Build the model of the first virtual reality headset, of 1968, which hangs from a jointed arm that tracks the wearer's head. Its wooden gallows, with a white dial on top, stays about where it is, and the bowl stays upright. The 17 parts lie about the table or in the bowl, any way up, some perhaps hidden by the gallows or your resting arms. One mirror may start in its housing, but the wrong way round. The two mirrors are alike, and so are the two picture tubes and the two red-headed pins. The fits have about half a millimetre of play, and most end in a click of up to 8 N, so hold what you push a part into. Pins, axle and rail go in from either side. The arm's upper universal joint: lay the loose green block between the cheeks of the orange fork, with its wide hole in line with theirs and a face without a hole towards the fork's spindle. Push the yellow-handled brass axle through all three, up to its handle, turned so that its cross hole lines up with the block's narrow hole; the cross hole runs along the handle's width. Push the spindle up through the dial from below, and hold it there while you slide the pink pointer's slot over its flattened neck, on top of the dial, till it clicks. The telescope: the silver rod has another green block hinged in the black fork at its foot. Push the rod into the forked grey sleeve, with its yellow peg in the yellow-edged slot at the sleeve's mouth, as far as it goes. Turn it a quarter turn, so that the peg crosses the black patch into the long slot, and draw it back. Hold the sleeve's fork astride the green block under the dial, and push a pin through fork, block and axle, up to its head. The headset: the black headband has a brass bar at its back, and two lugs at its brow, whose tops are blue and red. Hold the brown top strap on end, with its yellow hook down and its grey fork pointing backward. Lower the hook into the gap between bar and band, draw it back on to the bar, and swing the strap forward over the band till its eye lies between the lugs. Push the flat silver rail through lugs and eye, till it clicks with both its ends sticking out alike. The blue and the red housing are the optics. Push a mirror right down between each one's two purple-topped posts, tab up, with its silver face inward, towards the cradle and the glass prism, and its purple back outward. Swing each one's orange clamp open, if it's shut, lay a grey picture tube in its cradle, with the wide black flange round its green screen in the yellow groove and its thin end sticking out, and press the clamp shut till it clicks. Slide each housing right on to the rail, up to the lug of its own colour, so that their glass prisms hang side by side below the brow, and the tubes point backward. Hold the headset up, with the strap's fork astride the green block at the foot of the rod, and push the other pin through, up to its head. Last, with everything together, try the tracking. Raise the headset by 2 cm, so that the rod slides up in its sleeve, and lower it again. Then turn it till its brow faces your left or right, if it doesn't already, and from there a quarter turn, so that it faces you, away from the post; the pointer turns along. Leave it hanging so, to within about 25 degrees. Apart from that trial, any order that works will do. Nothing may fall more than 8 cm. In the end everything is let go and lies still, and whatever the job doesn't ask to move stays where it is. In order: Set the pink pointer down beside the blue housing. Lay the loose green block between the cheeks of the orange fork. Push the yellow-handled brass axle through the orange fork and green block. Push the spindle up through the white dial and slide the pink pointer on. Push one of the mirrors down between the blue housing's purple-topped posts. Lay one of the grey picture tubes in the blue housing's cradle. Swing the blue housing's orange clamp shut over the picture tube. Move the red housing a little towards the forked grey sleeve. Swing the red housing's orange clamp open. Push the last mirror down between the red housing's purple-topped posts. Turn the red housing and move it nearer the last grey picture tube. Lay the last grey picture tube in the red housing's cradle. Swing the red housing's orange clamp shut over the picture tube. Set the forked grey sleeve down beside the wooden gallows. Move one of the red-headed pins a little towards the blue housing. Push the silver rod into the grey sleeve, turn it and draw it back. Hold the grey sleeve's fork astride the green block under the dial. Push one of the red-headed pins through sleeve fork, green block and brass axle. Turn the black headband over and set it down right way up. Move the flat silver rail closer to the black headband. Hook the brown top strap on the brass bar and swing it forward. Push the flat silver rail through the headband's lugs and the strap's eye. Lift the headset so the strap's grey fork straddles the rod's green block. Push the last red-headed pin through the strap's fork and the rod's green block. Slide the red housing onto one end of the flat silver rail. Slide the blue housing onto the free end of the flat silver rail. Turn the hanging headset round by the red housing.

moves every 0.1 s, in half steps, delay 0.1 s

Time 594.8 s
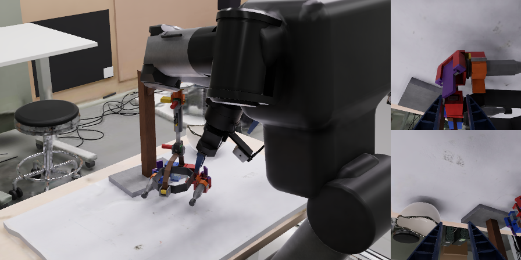C523 R540657609452585521462501408033e636607571 L501672577469594516469506405029e485578523

L496508503
L496510501498498498500
L496508499
L498504498e500492502
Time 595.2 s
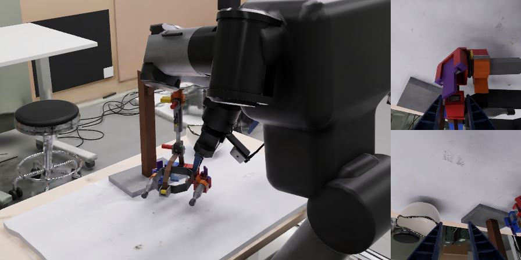C523 R540657609452585521462501408033e636607571 L500674577469594516469506405029e485578524

hold
hold
hold
hold
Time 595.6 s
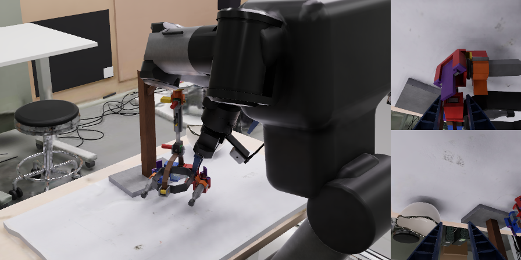C523 R540657609452585521462501408033e636607571 L500674577470594515470506405029e485577524

hold
L502500502500500498471
L500500500500500498471
L500500500500500500479
L500500500500500500479
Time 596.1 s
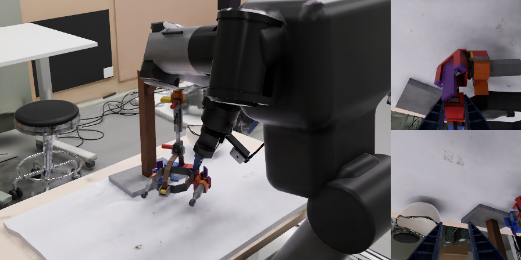C523 R540657609452585521462501408033e636607571 L500674577470594515470506405022e485577524

L500500500500500500479
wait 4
L499500496502510502490
L499502494501520504490
L499502492501522504490
L499502492501522504490
L499502490501524504490
